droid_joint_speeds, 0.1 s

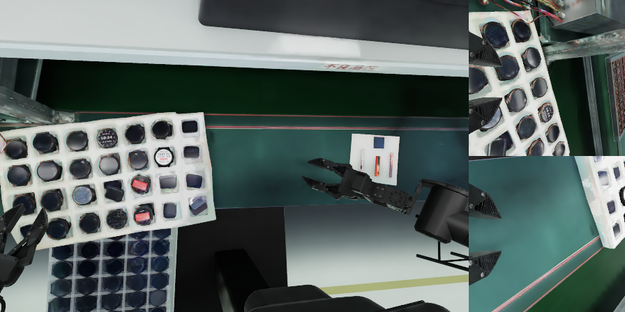R joints -60 -85 109 -131 -42 11 5, 276 -160 63, 27 62 -73, 92 -38 1, 43. L joints 60 24 58 -110 30 13 -54, 188 557 145, 77 -21 -60, -26 -96 0, 42. Camera 303 212 895, 2 -17 -99, -1 -99 17

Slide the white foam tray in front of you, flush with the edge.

[1.20, 0.58, -0.98, -0.04, -0.05, 0.01, -0.71, 0.75, -0.22, 0.29, 0.00, 0.86, -0.05, -0.37, -0.32, 0.78]
